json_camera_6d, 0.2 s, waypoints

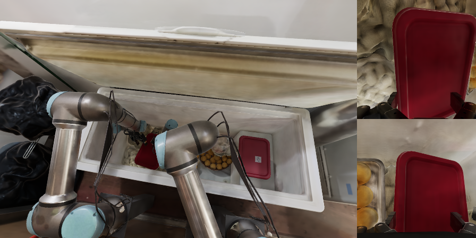R -147 223 1194, -35 61 71, -90 -44 -7, 88. L -277 200 1234, 38 81 45, 80 -5 -60, 87. Camera 1456, -7 -37 -92
{"right": {"position": [-0.147, 0.223, 1.194], "rotation": [-0.265, 0.659, -0.704, -0.898, -0.435, -0.070], "gripper": 0.088}, "left": {"position": [-0.277, 0.200, 1.234], "rotation": [0.467, -0.584, 0.664, 0.798, -0.045, -0.601], "gripper": 0.087}}

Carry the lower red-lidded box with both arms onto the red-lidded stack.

{"right": {"position": [-0.144, 0.232, 1.206], "rotation": [-0.262, 0.658, -0.706, -0.896, -0.438, -0.077], "gripper": 0.088}, "left": {"position": [-0.275, 0.208, 1.246], "rotation": [0.467, -0.585, 0.664, 0.798, -0.044, -0.600], "gripper": 0.088}}
